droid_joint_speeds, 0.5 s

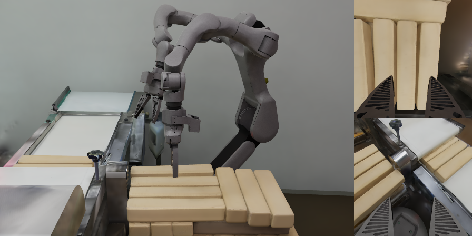R joints 43 -33 -117 -115 144 -25 -46, 524 39 255, 41 25 -87, 52 -85 0, 99. L joints -45 -12 -137 -78 22 -24 53, 523 433 187, 2 6 -100, 28 96 6, 89. Camera 977 1682 876, -33 -88 -34, -94 35 0

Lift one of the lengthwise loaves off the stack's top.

[0.00, 0.00, 0.00, 0.00, 0.00, 0.00, 0.00, 0.18, 0.17, 0.27, -0.11, 0.25, 0.09, 0.03, -0.27, 0.26]
